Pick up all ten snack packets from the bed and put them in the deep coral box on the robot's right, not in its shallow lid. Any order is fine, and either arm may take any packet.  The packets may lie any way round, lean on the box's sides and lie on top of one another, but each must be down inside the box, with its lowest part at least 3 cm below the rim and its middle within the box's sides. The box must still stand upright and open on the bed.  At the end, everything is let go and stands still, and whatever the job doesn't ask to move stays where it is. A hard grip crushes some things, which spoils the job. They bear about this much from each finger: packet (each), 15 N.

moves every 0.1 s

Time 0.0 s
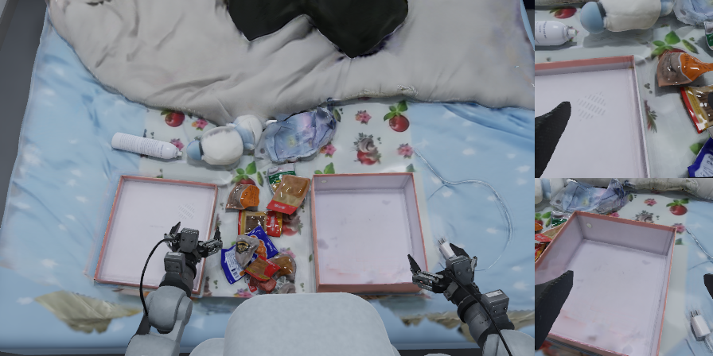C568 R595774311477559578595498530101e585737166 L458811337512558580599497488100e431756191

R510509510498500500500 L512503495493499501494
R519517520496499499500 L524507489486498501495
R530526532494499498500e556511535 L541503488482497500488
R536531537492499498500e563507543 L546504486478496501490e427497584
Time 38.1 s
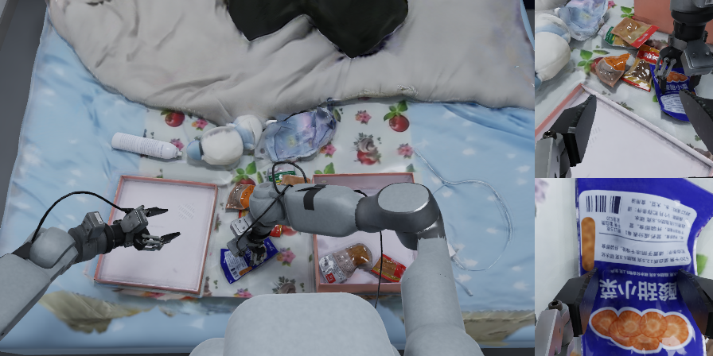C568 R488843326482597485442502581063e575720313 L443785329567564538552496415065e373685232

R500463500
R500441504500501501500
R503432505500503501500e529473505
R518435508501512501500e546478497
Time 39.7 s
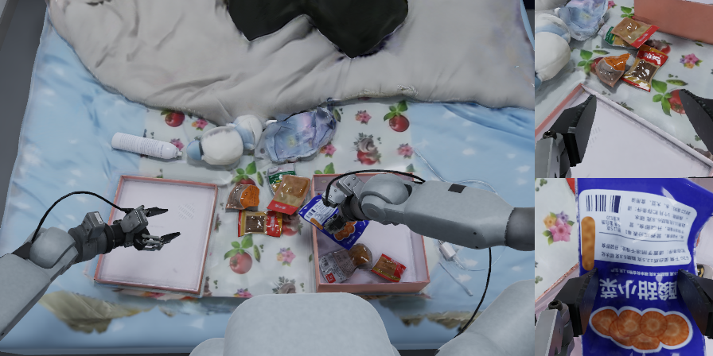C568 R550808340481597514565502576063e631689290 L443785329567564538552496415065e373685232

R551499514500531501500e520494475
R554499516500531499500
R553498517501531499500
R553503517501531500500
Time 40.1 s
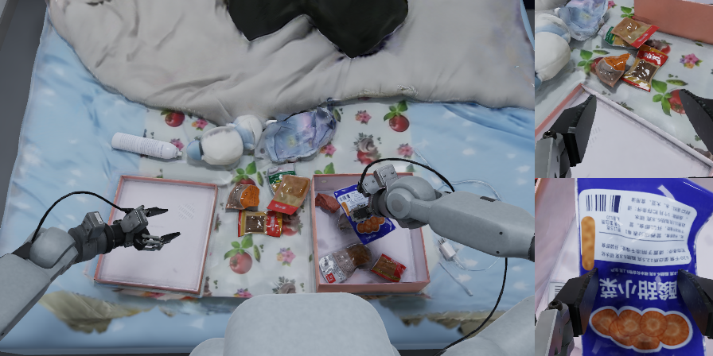C568 R569808345489597520592502540063e638688282 L443785329567564538552496415065e373685232

R553508515500531500500
R547528515500526500500
R539546516501521500500
R524557508499512499500
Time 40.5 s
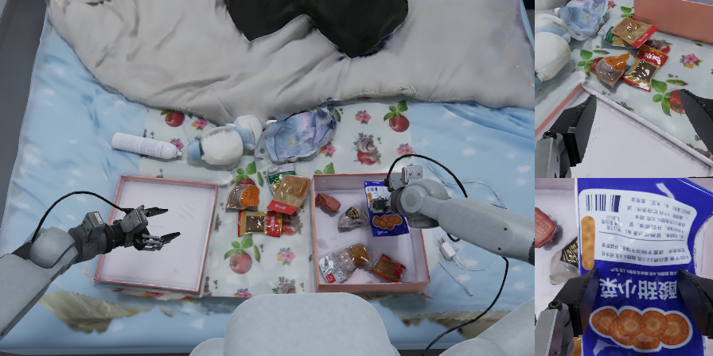C568 R584821351496597524600503508063e638693281 L443785329567564538552496415065e373685232

R511557504499504499500
R503546504
R505536502
R505525503e493518503
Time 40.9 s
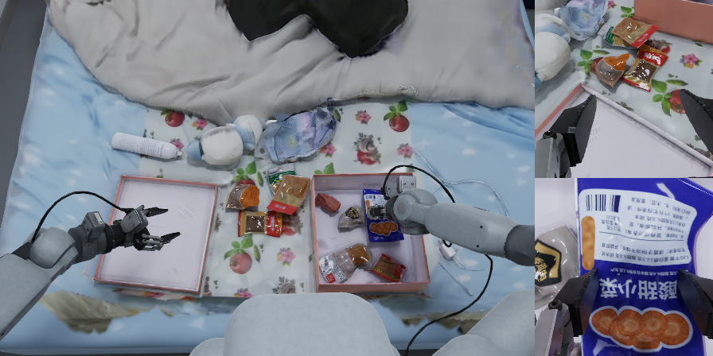C568 R586838352496597523600502506063e633701287 L443785329567564538552496415065e373685232

R503519502e495516501
R501511502500501500516
R500504502500500500516
R500500503501500500512
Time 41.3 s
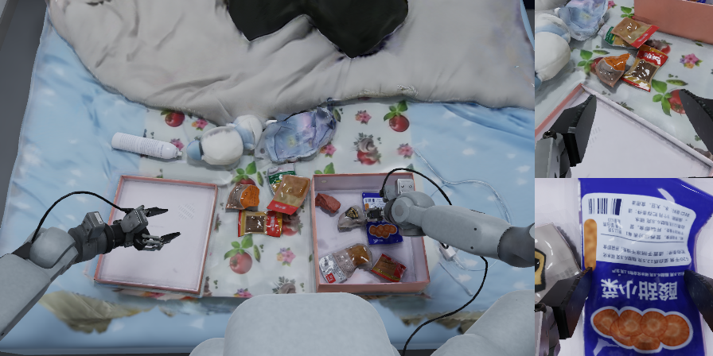C568 R586842352497597523600502506077e632705287 L443785329567564538552496415065e373685232

R501499502
hold
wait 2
R501481501
R500463501
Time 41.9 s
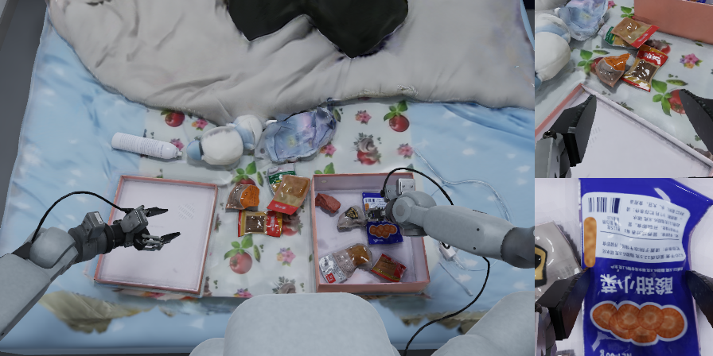C568 R587838352497597523600501506078e633703285 L443785329567564538552496415065e373685232

R494442504501499500500
R487433505501496501500
R469437508502488502500e511482488
R456446510503482501500e503487499
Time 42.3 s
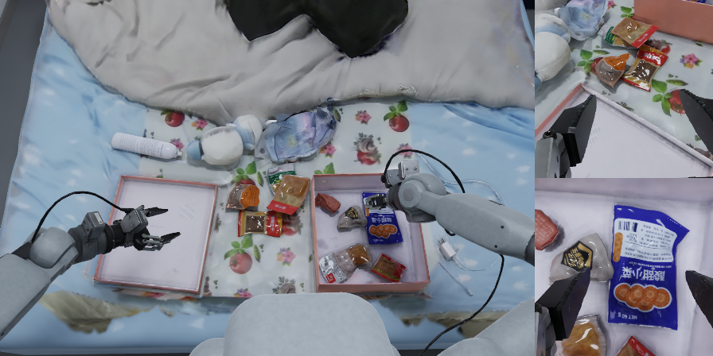C568 R580815353495597523599501517078e638694282 L443785329567564538552496415065e373685232

R440466510504477502508
R432481512505473502508
R429493509503472502509
R431497510503472501505
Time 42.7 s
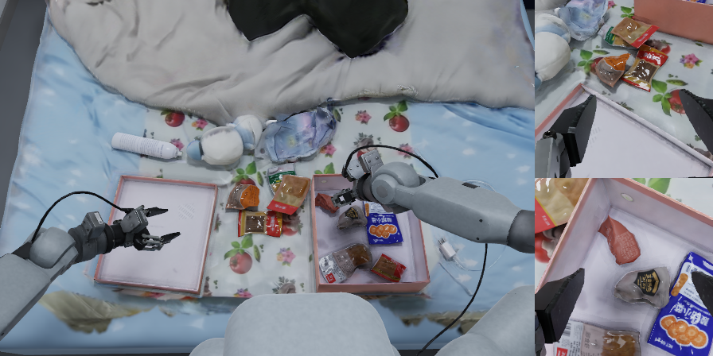C568 R554808358483596524585502553087e630693291 L443785329567564538552496415065e373685232

R434500512503472501507
R435501512503472502505e461493538
R437505513503474502505e455492538
R438508514503475501500
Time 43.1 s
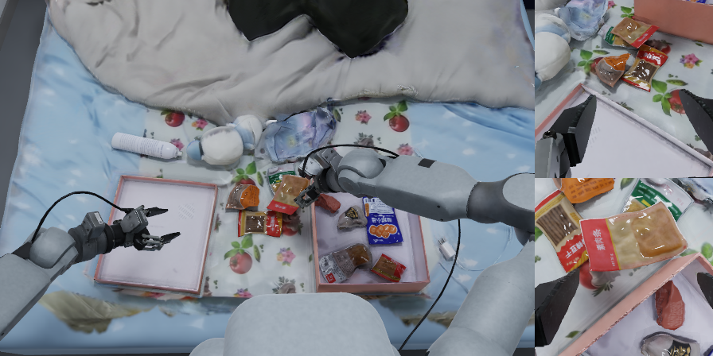C568 R527809362471594518557502582094e614692305 L443785329567564538552496415065e373685232

R439515513502476502500
R439519514502477502500
R443526514501479501500
R442529513501480501500
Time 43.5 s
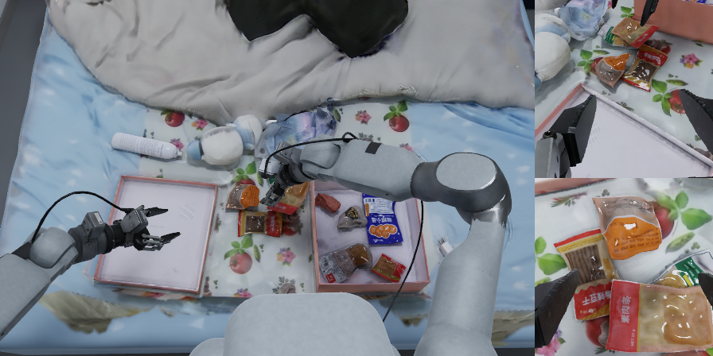C568 R500817366462592508526502596094e592696316 L443785329567564538552496415065e373685232

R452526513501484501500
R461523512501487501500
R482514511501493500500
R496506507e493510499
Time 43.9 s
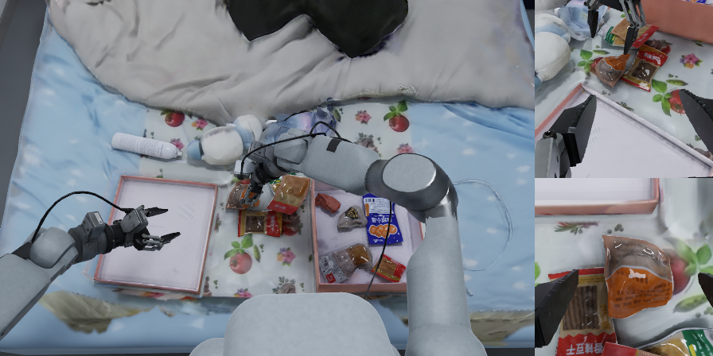C568 R487824369460592503510501599094e574703319 L443785329567564538552496415065e373685232

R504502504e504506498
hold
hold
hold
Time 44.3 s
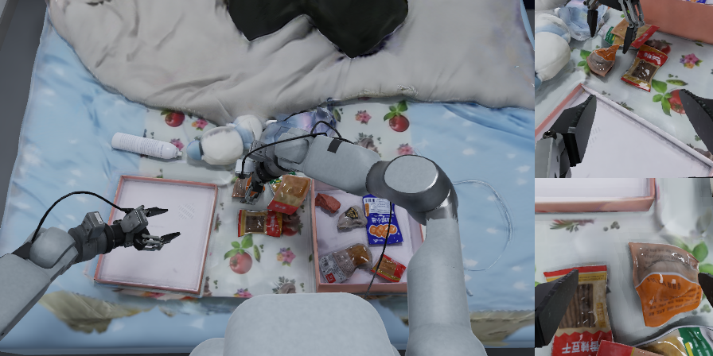C568 R487824369460592503511501599094e575704318 L443785329567564538552496415065e373685232

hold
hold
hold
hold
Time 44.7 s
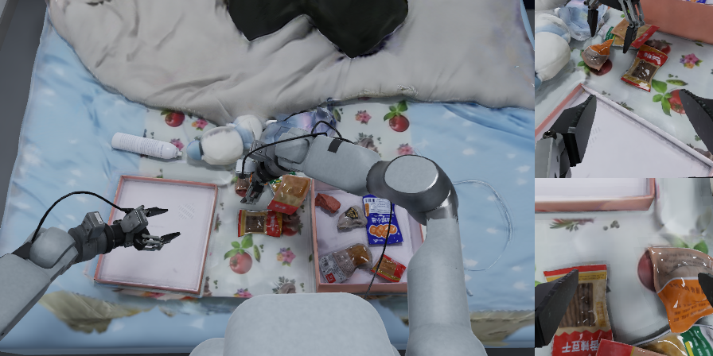C568 R487824369460592503511501599094e575704318 L443785329567564538552496415065e373685232

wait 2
R505500516502503503496
R511501531503505505500
R517513541504506505500
R516522542505506505500
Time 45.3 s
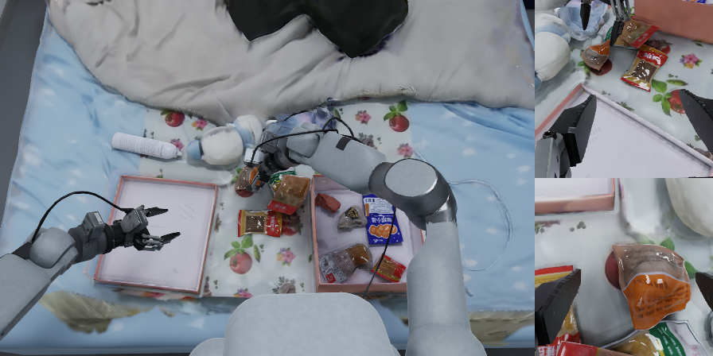C568 R491825379455589508516499599091e575707318 L443785329567564538552496415065e373685232

R510531524503504502500e487538489
R504534509e483537488
R496528500
R497522500
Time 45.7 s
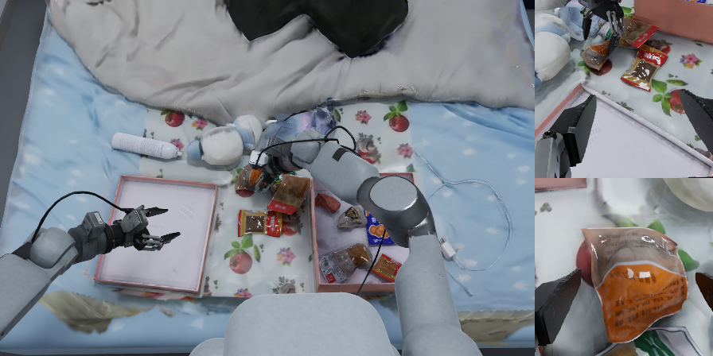C568 R493839385454588512519497598091e569721313 L443785329567564538552496415065e373685232

R501515502500500500495
R500512502500500500495
R500507501501500500492
R499503500501500500492
